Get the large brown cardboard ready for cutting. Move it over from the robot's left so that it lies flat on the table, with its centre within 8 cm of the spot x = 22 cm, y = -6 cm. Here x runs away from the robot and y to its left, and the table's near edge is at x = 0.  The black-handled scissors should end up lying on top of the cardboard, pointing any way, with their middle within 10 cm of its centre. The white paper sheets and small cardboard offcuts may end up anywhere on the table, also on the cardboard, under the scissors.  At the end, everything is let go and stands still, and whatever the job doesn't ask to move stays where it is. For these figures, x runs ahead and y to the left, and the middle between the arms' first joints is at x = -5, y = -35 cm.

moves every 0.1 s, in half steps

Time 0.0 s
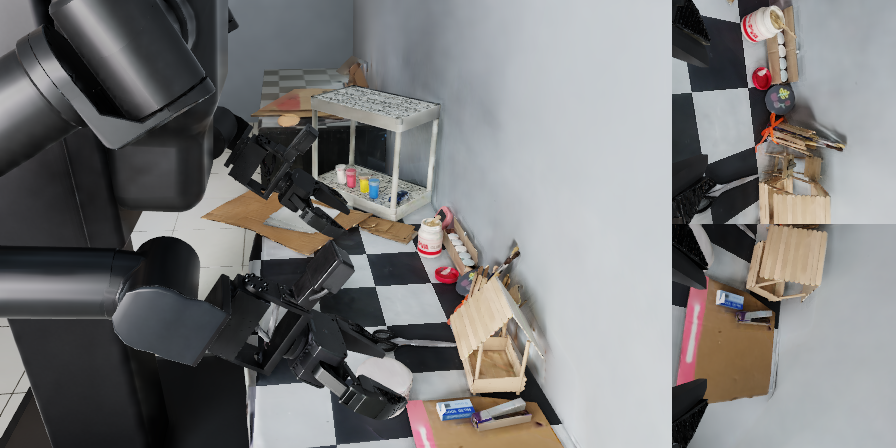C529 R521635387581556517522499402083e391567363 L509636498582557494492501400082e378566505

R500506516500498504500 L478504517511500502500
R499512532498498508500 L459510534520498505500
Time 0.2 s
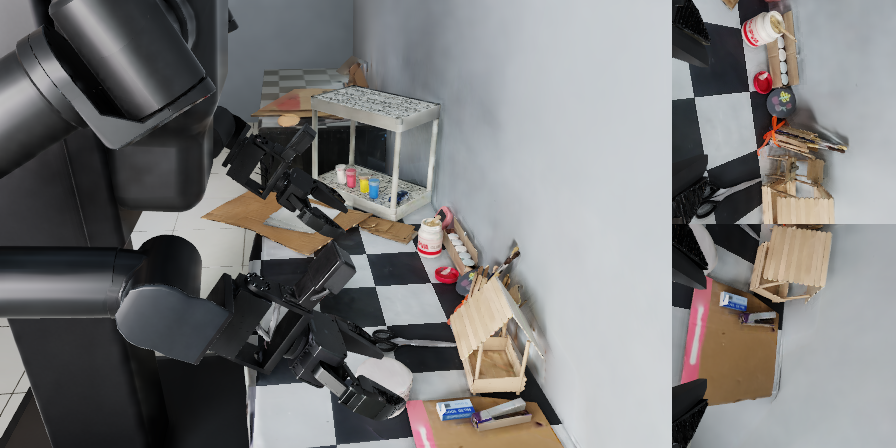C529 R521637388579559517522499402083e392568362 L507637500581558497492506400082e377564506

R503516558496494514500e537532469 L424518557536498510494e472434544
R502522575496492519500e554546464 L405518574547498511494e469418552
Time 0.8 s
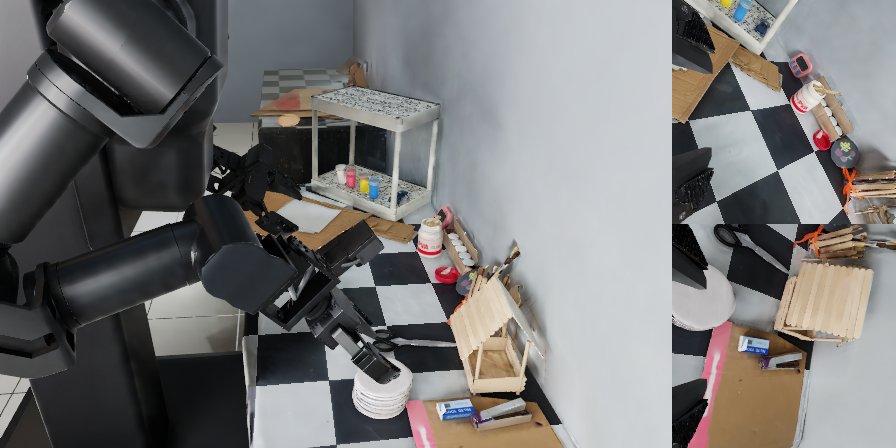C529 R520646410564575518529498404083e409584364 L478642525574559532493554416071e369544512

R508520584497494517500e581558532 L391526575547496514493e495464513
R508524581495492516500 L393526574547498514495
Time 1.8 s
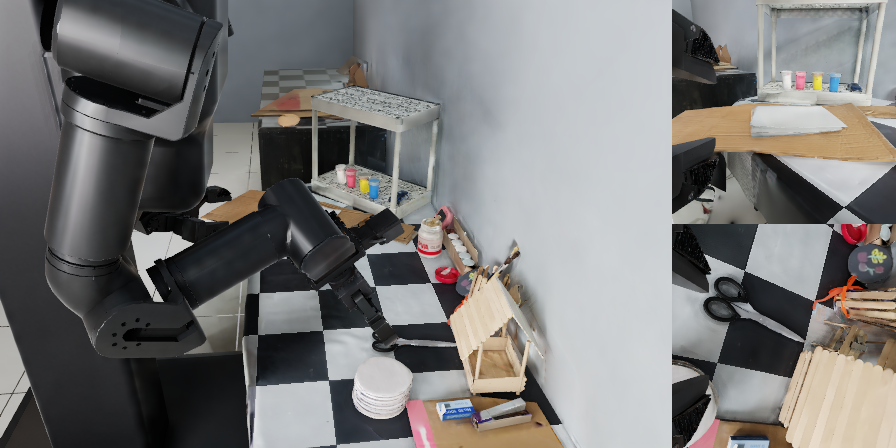C529 R521662445549585518536499407077e432597383 L431659563562527574484596478054e375558510

R500536556 L476584548516492496500
R496538554502498497500 L485586545511492493500e582606511
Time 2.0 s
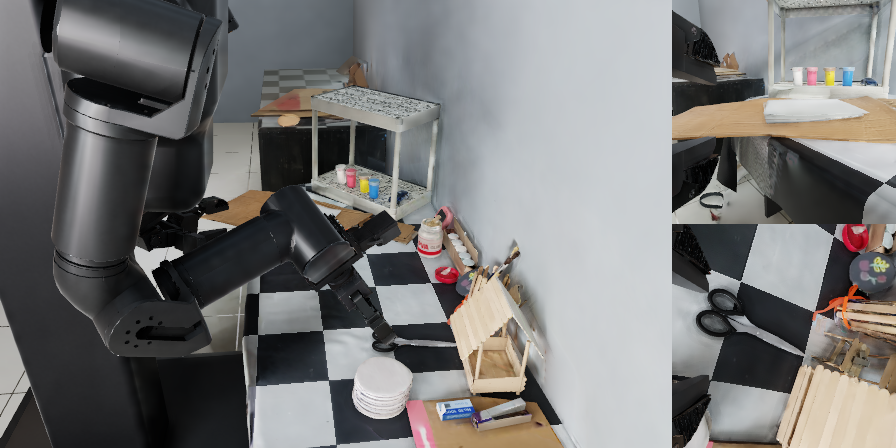C529 R521665450550585519536500407077e434597383 L428667568560521577487598483053e381568510

R498530543 L494570534509494493500e577588511
R495524532e526506492 L502552524507498497500
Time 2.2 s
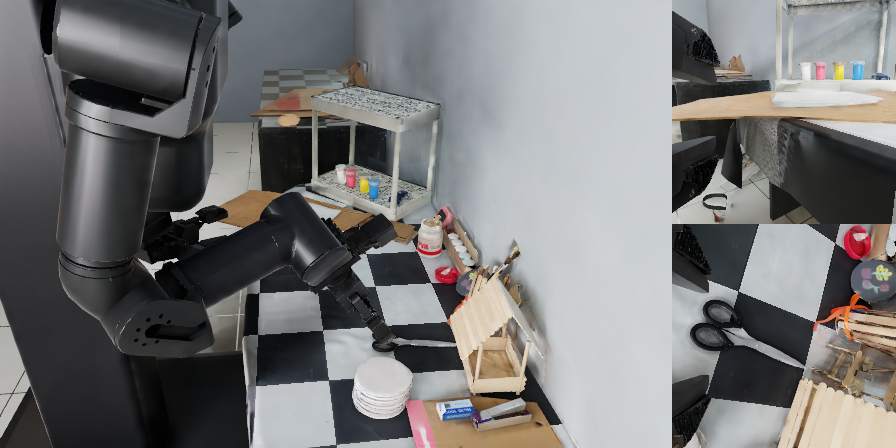C529 R521668454550584520536500407077e436598383 L427674572559518579489598486053e388576511

R499510518e521504489 L506528510
R502504504 L503510502
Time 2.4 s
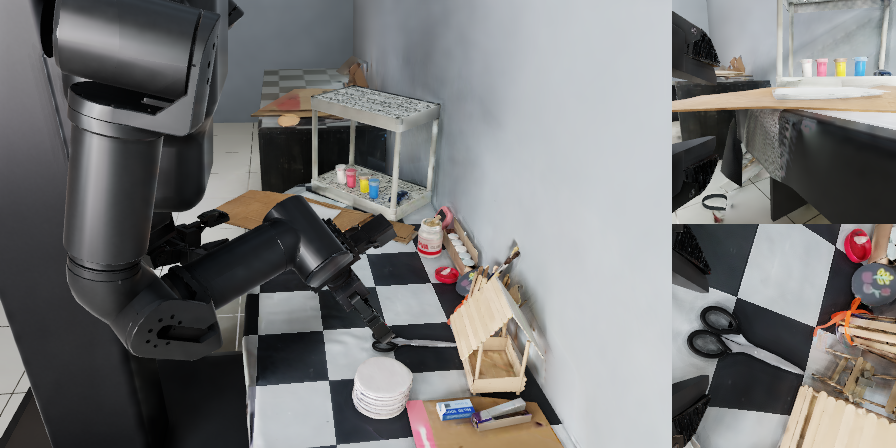C529 R521669455550584519536500407077e438598383 L428676573559517579489599487053e392580511

hold
hold
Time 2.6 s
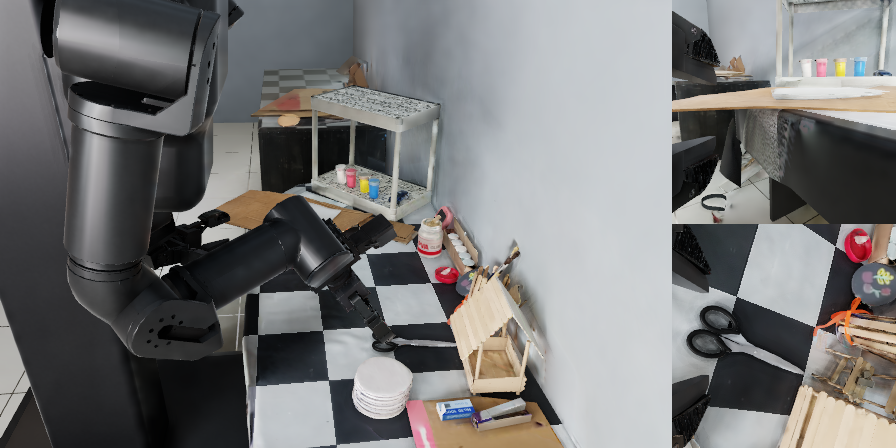C529 R521669455550584519536500407077e438598383 L428676573559517579489599487053e392580511

hold
R505508503 L503502507500500500493
R509516505 L510502515500500500493
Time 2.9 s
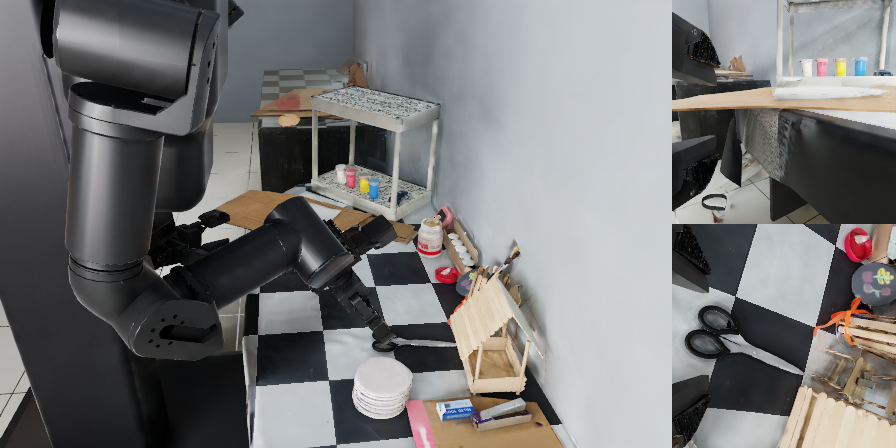C529 R521670456550584520536500407077e439598383 L428676573559517579489599487050e393580511

R514528508 L522504529501500498486
R516536512e542506488 L530504539501500498489
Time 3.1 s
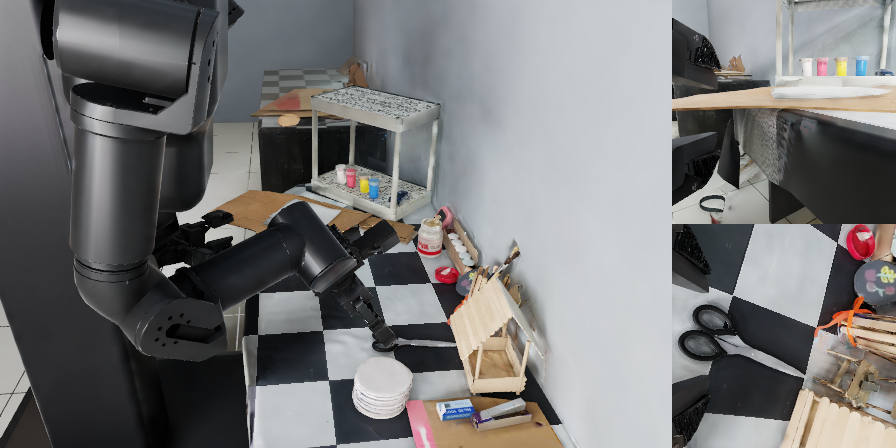C529 R523673457550584520536501407077e441599383 L430677576559517579490599487042e394581513

R512536507e544504477 L536504545501500498485
R508534498 L533502545501500498489
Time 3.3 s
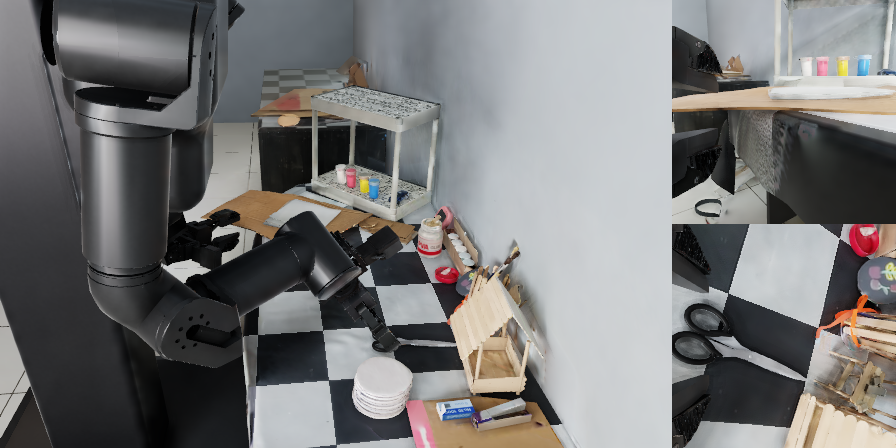C529 R524677457551584520536500407077e445599381 L434677580559516579490599487034e397582514

R500522500498500499471 L521502531501500498463
R497510501500500500471 L511500516501500498467
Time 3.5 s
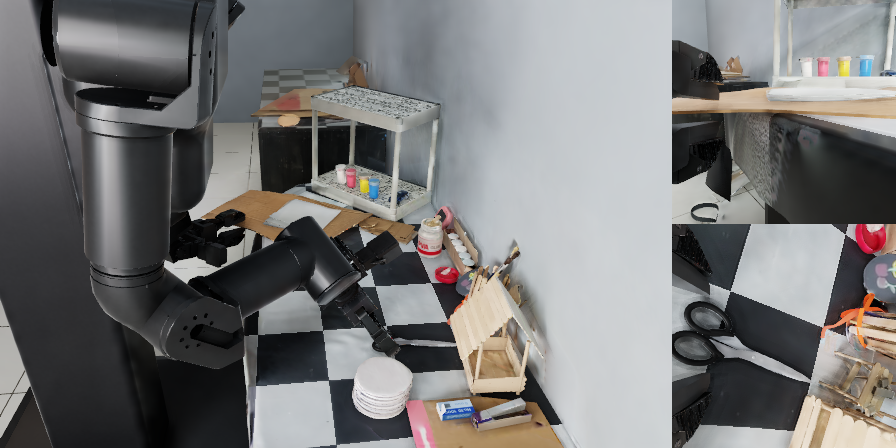C529 R524679457551584519536500407068e446599381 L436677583559515579491599488015e398583516

R500502500501500498474e518500481 L504500505500500500478
R500500500501500498486e520500482 L502504501499500502493
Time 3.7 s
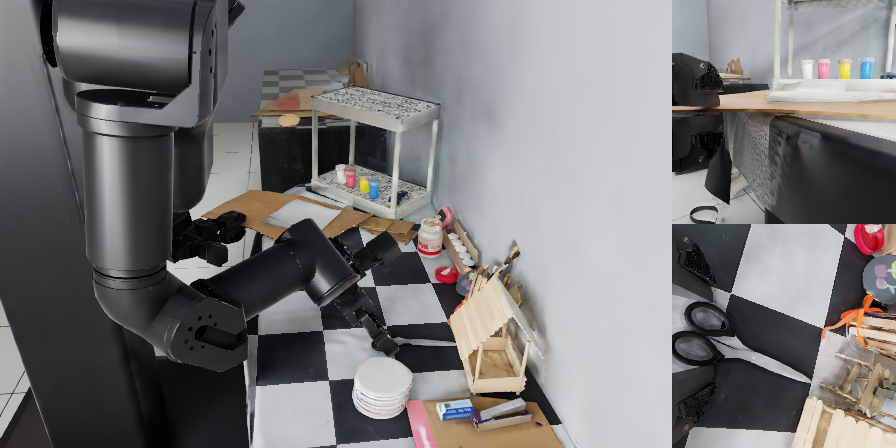C529 R524679457551584520536500407062e448599379 L436677583559514579492599488007e399583516

R502498497498498499487 L500500500502500501493
R499494502500500500487 L499498502503500499493
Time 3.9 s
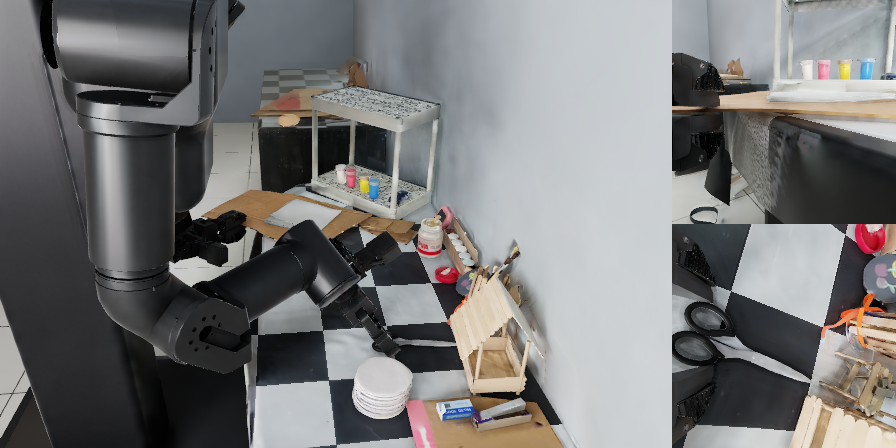C529 R524679457551584520536500407062e448599379 L436676584559514579492599489007e398583516

R480486502 L498484499
R460476502e494498471 L499472497503500499494
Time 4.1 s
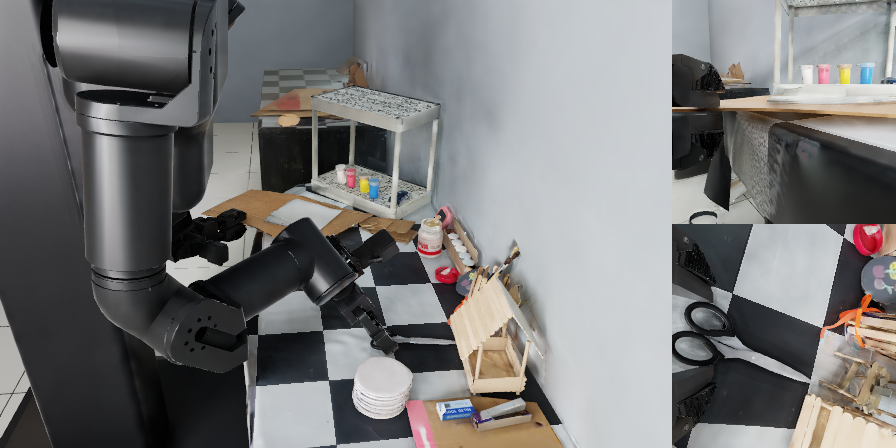C529 R521677457551584519535500406062e447599377 L436674583559512580493599490005e397582516

R438460498500498500490e485496459 L496468491504500498494
R435446496 L495468485504500498500
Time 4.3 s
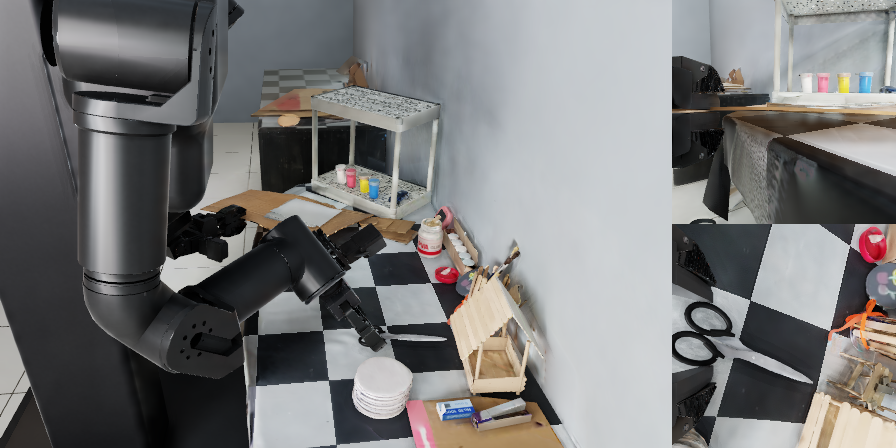C529 R516673456552584519536499407062e445599373 L436671583559510580494599492003e394580516

R444424504502488501490 L492470479504500498500
R452414502502478501490 L493470477504500498500
